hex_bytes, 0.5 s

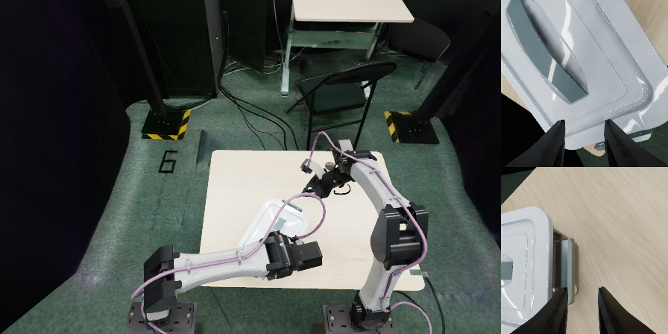R 194 799 452, -64 77 2, 49 38 78, 22. L 57 786 233, -5 91 41, 31 40 -86, 29. Camera 969, 0 82 57, 100 0 0

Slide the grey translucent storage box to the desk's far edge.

800800800800800800C1B6EB9927E4987799C0FB12
